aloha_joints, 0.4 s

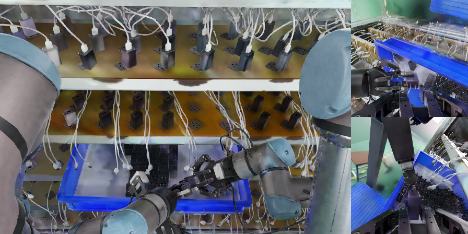R joints 92 -64 148 -185 -41 70, 351 -53 -84, 11 76 -64, 85 26 45, 25. L joints -1 -64 148 -206 -46 -90, 310 -18 -44, 69 -39 -61, 2 85 -53, 28. Camera -110 6 661, 71 -2 -70, -1 -100 1
[-0.022, -1.118, 2.586, -3.591, -0.802, -1.565, 0.32, 1.608, -1.114, 2.575, -3.236, -0.707, 1.224, 0.28]

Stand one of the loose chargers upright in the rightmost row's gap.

[0.035, -1.099, 2.563, -3.635, -0.871, -1.508, 0.32, 1.608, -1.114, 2.575, -3.236, -0.708, 1.223, 0.00]
